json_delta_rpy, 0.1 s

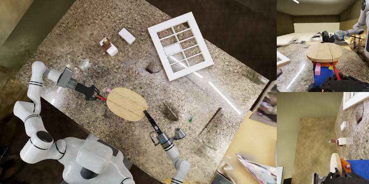R 319 -87 152, 45 89 0, 0 0 -100, 11. L 272 166 126, 6 -96 -27, -100 -6 0, 14. Camera 292 -54 1163, 10 5 -99, 48 -88 1

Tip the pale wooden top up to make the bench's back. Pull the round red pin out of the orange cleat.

{"right": {"position": {"x": 1.3, "y": -0.2, "z": 0.6}, "rotation": {"roll": 0.0, "pitch": 3.5, "yaw": 0.1}, "grip": 0.00}, "left": {"grip": 0.00}}
